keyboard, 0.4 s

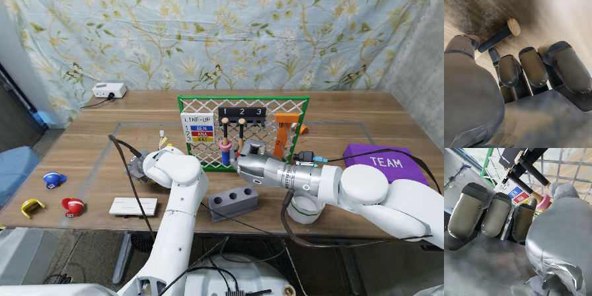R 50 431 419, -21 -1 98, 98 3 21, 27, tips -53 -141 235, -51 -179 236, -22 -139 139, -2 -145 134, 13 -153 126. L -234 619 487, 21 95 24, -97 16 18, 16, tips -49 157 215, -50 185 217, -21 151 135, -3 156 125, 14 163 110. Camera 630, -2 73 69, 100 2 0

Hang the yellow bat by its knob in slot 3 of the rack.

R> z2 L> r1 w1 x16 thumb 2 4 -2 index 2 -5 -2
